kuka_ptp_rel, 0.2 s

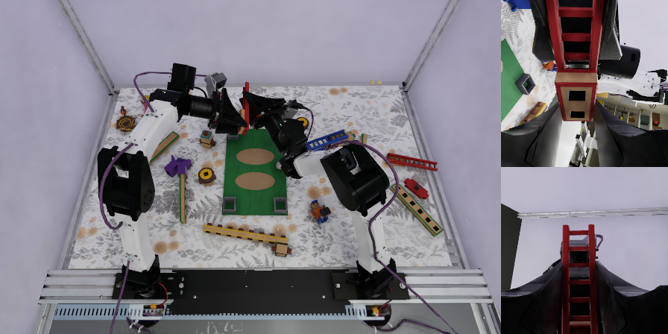R joints 32 123 68 71 3 102, 480 34 242, 84 48 27, 12 32 -94, 31. L joints -13 114 100 -37 67 -34, 384 48 234, 4 -95 -32, -12 -32 94, 31. Camera -169 11 944, 51 1 -86, 1 -100 -1

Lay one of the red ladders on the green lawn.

R: GRIP(51.7)
L: PTP_REL {A1 -0.02, A2 -0.04, A3 0.00, A4 -0.01, A5 -0.07, A6 0.00}
L: GRIP(0.0)
